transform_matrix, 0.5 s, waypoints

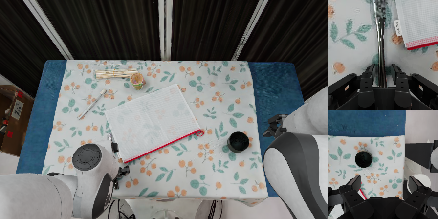R 322 -252 288, -4 0 -100, -100 1 4, 85. L 274 220 19, -4 0 -100, 20 -98 -1, 31. Camera 200 31 873, 38 1 -93, 2 -100 0
right matrix: -0.011 -0.999 -0.045 0.322 -1.000 0.012 -0.004 -0.252 0.004 0.045 -0.999 0.288; gripper: 0.085
left matrix: 0.978 0.203 -0.044 0.274 0.203 -0.979 0.003 0.220 -0.043 -0.012 -0.999 0.019; gripper: 0.031

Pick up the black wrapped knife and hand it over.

right gripper: 0.042
left matrix: 0.978 0.203 -0.044 0.272 0.203 -0.979 0.003 0.217 -0.043 -0.012 -0.999 0.023; gripper: 0.000
